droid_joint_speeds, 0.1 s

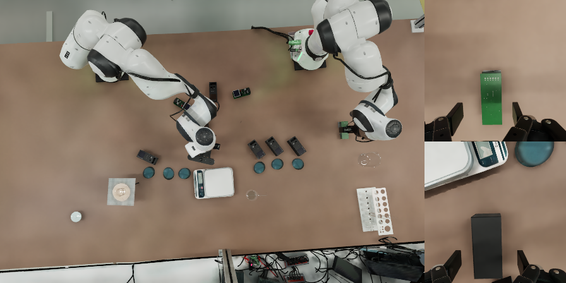R joints 58 34 -13 -105 11 138 57, 442 -59 59, -1 -1 -100, -28 -96 2, 78. L joints -58 25 70 -141 -32 137 -141, 414 653 82, -13 -1 -99, 1 100 -1, 68. Camera 584 -39 1525, -11 1 -99, 7 100 0

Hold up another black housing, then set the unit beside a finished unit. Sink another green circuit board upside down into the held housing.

[-0.01, 0.06, 0.01, 0.01, 0.02, 0.05, -0.01, 0.11, 0.13, 0.07, -0.16, 0.00, -0.10, 0.06, 0.07, 0.22]
